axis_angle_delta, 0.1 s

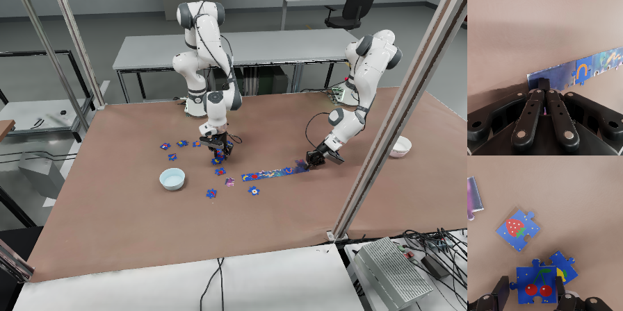R 488 -427 48, 2 2 -100, -50 -87 -3, 54. L 588 7 16, 1 -57 -82, 1 -82 57, 0. Camera 1492 -486 987, -73 9 -68, 12 99 0

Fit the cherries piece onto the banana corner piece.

right position: 2.5 2.8 -1.0; rotation: -0.20 0.09 0.98 8.9; gripper: 4.3
left position: 0.0 -0.1 -0.5; rotation: -0.04 1.00 -0.06 0.2; gripper: 0.0
